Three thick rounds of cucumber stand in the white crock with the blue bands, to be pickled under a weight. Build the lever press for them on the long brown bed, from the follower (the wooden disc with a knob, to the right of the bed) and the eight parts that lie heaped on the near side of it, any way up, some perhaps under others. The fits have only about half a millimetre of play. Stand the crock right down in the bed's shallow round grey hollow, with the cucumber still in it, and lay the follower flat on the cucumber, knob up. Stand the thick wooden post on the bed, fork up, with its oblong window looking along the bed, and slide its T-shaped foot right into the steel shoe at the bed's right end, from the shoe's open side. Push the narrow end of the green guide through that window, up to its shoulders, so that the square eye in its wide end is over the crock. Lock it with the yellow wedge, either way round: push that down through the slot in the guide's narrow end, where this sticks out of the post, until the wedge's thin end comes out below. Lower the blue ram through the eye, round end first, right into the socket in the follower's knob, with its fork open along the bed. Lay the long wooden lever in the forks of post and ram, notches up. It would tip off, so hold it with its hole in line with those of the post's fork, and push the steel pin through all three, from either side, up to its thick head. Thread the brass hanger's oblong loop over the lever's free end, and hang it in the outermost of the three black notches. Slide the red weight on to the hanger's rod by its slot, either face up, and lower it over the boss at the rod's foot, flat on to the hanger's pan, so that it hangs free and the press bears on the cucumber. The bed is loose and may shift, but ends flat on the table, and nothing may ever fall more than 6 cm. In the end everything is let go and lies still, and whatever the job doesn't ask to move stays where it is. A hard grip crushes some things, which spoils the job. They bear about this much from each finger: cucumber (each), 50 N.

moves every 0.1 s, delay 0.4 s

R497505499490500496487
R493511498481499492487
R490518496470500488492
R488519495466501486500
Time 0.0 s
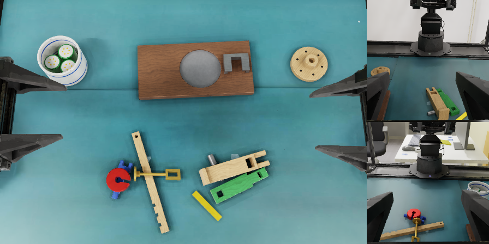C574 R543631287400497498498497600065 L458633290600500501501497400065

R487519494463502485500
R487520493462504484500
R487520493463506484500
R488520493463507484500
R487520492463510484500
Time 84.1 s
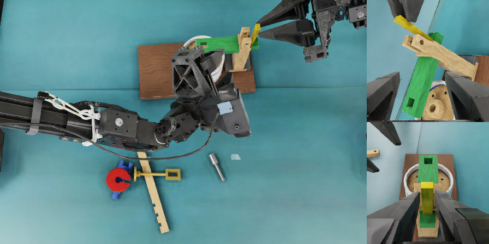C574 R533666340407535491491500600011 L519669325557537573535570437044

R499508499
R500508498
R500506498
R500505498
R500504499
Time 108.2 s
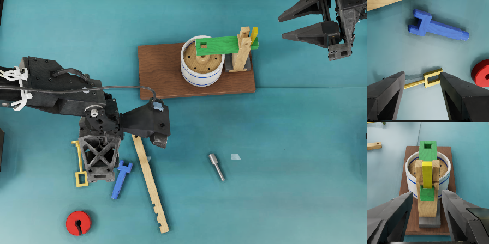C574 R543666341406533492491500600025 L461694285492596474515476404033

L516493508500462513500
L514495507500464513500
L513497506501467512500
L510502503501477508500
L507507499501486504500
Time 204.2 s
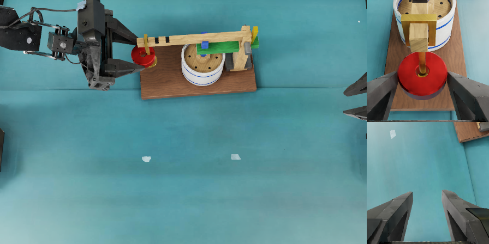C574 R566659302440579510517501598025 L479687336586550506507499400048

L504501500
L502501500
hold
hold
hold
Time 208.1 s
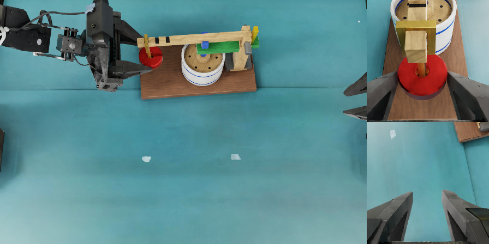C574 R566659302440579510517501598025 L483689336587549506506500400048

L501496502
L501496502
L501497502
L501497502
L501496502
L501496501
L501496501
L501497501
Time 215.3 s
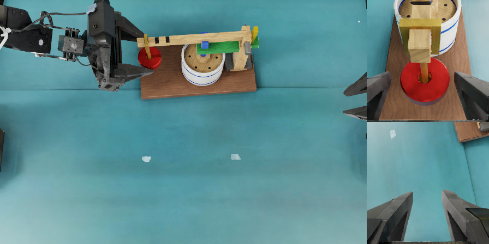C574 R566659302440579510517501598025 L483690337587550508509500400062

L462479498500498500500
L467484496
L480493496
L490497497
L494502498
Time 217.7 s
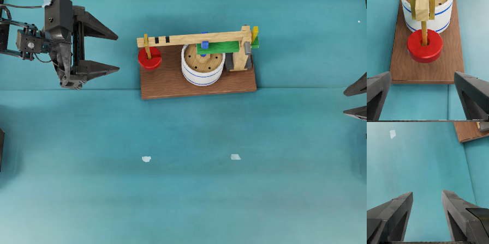C574 R566659302440579510517501598025 L467682336586551508509500400062

done
